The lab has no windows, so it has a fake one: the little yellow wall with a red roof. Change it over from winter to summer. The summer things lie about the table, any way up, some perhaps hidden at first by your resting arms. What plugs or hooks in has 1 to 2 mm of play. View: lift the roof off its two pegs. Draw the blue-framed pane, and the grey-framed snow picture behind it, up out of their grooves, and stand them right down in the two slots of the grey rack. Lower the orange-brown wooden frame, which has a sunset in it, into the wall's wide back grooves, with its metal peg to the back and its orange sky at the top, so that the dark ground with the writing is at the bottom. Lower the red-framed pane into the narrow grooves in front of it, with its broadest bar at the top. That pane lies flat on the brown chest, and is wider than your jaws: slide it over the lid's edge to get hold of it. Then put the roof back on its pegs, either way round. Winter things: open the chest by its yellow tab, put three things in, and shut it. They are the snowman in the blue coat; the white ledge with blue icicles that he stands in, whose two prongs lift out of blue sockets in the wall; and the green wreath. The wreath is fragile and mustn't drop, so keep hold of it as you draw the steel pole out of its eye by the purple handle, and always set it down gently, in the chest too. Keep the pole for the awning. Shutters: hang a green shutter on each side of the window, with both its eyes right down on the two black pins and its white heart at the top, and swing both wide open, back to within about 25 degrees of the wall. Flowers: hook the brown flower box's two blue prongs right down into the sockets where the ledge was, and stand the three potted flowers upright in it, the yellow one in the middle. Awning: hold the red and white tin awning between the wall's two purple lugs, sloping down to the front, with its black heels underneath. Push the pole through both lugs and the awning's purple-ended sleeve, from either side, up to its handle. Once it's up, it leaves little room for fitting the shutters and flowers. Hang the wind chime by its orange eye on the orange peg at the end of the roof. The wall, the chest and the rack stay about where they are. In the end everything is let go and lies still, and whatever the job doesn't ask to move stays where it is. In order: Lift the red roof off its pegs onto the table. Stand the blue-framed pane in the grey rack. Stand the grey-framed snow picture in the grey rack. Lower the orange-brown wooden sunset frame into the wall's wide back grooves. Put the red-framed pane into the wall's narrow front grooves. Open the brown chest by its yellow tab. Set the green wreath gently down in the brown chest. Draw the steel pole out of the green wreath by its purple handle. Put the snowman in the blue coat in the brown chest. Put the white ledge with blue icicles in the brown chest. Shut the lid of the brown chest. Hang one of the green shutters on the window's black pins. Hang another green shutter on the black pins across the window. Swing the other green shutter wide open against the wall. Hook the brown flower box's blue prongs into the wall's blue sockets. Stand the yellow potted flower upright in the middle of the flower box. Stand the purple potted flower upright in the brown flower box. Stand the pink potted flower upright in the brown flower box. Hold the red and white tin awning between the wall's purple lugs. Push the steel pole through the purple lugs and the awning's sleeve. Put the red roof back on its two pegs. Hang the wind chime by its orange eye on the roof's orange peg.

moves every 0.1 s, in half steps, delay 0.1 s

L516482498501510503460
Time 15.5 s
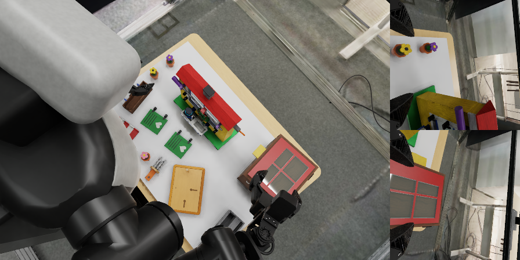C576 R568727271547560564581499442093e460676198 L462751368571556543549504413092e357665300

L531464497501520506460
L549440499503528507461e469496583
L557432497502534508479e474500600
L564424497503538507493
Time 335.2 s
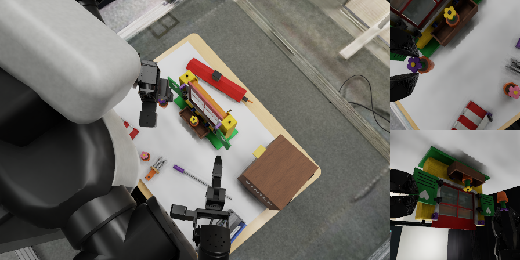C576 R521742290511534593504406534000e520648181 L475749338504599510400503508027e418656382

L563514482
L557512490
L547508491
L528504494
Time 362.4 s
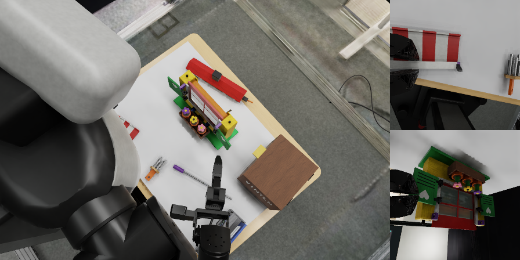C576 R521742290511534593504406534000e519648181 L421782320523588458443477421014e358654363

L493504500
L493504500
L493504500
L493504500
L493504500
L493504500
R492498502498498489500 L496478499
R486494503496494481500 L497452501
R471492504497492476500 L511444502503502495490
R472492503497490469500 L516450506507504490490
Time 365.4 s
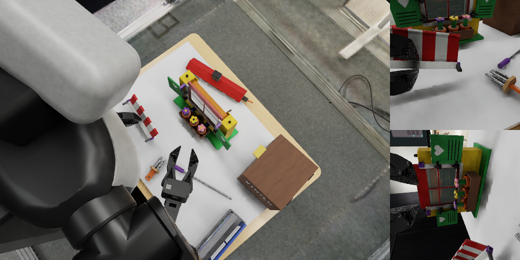C576 R493734296520529594403496522035e510658183 L451767327579560514442580486014e358663348

R474500507496490466500 L529500503528514480490
R475502505495490468500 L531500504528514480490
R475500505495490468500 L532500507528514480490
R474500507496492466500 L531500504526514479490
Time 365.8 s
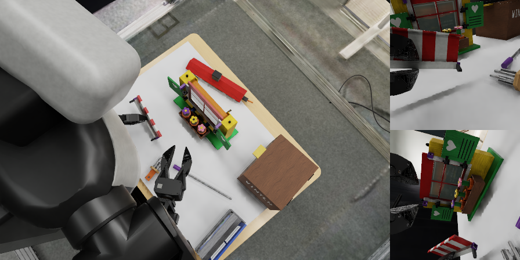C576 R488735296520528594404523514035e512660186 L457766328589544516455589508014e362669343

R473500508498490467500 L532500507528514480490
R469498513497484464500e584512597 L532500507528512480490
R471498512497484464500 L533498505528512480490
R471496512496486466500 L531498504528514480490
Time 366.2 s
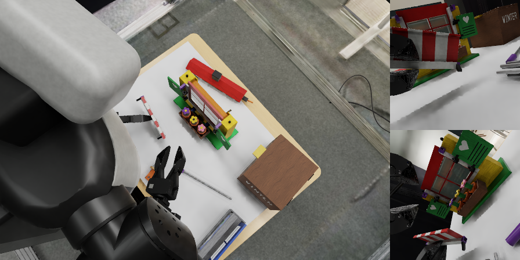C576 R483736297521526594412546507035e522662198 L463765329596526514471591530014e368675338

R477498509497488472500 L529488503528514480490
R480496508498490477500e517510547 L528480502528514480490
R489498505499496487500 L527466496528514480490
R494496506 L525458495528512480490
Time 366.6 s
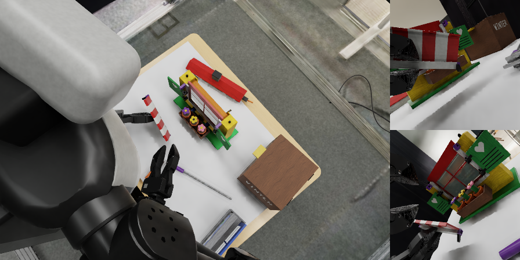C576 R479736298520525595420560501035e526664208 L469760329599509507489586551014e375679334

Re514500529 L523450491528514480490
Re518500538 L524446489528514480490
R499496504 L521444490528514480490
L519448489525512481490
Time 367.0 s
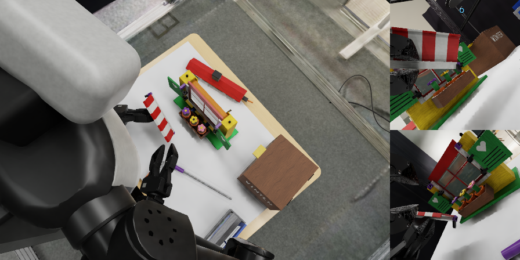C576 R479736298520525595420560501035e528664213 L473749327600493498506574567014e378681334

Re512500532 L513468494516508487490
Re516500542 L513474494512508489490
R499498504 L513468494515508488490
L512470496514506490490
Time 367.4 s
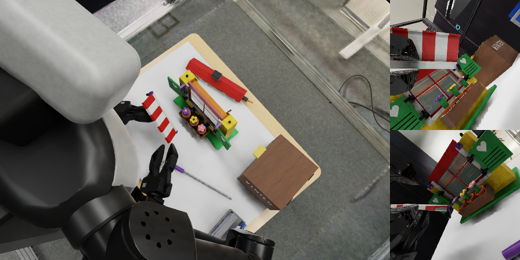C576 R479736299520525595420560501035e530664218 L475742325598484490517564575014e380682335

Re509498533 L509478497513506492490
Re511498541 L506488499506504494490
L506490499505502496490
L507488497506502494490
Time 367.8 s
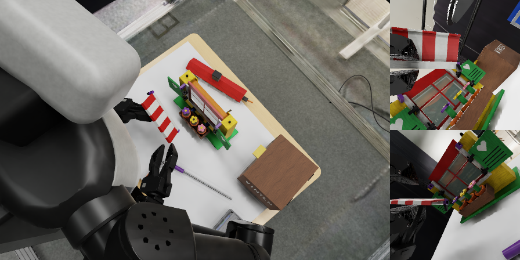C576 R479736299520525595420560501035e531664222 L476738325597481487522559578014e381682336

L507486497506504494490
Re505498525 L508486498508504496490
Re506500528 L507484500508504496490
L506488499505504496490
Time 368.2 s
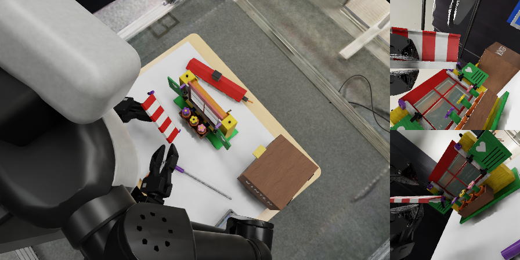C576 R479736299520525595420560501035e531664225 L477735324596478483526554580014e382682336

L504494501
hold
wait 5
R502508526
R507514550
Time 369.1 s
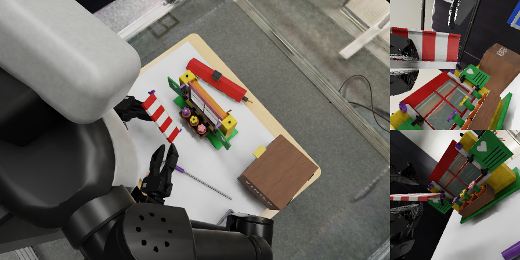C576 R480737300520525595420560500035e531665227 L478735324596478482527553580014e382682337

R510512564503498499500
R511512555
R509510544
R503506528
